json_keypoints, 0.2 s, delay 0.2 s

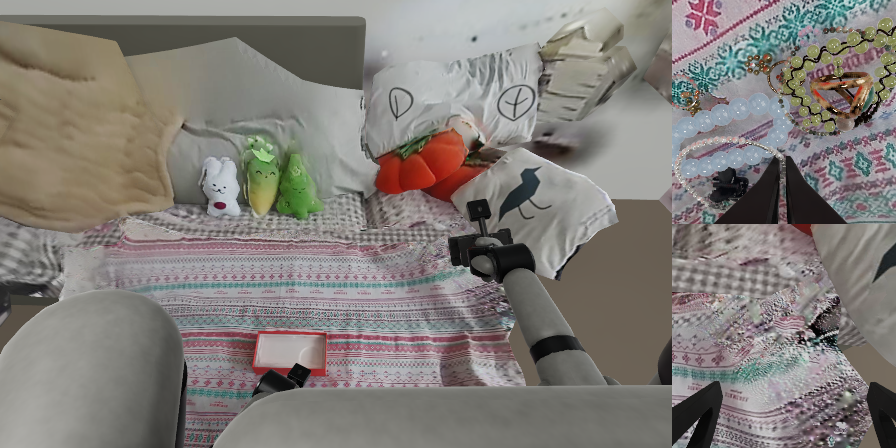R 591 -280 280, 74 -14 -66, 2 -98 22, 89. L 264 182 25, 1 1 -100, -44 -90 -1, 4. Base. Camera 65 58 901, 69 0 -72, -1 -100 0
{"right": {"points": [502.3, -264.0, 359.1, 590.0, -227.1, 267.8, 591.9, -333.4, 291.8]}, "left": {"points": [263.2, 180.9, 144.9, 259.0, 171.3, 24.8, 269.4, 192.6, 25.1]}, "base": [0.0, 0.0, 0.000]}

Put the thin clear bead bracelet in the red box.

{"right": {"points": [502.3, -264.0, 359.1, 590.0, -227.1, 267.9, 592.0, -333.4, 291.9]}, "left": {"points": [264.3, 181.0, 149.7, 263.1, 171.9, 29.6, 271.9, 189.9, 29.9]}}
